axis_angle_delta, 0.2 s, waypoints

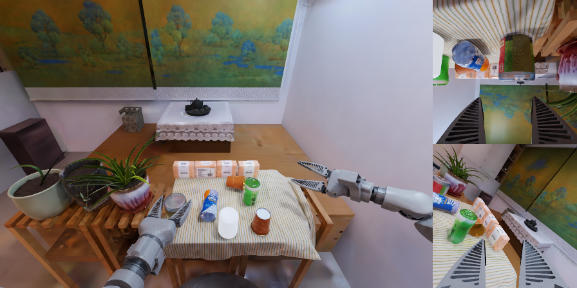R 449 -332 172, 68 71 -18, 66 -49 58, 74. L 318 162 146, 97 -18 -17, 18 98 -3, 96. Base. Camera -120 30 646, 86 -2 -51, -2 -100 1

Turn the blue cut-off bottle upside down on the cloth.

right position: 0.0 0.0 0.0; rotation: 0.90 -0.44 0.05 0.2; gripper: 7.5
left position: 2.7 -2.5 2.0; rotation: -0.44 -0.42 -0.79 5.1; gripper: 9.8
base: 0.0 0.0 0.0
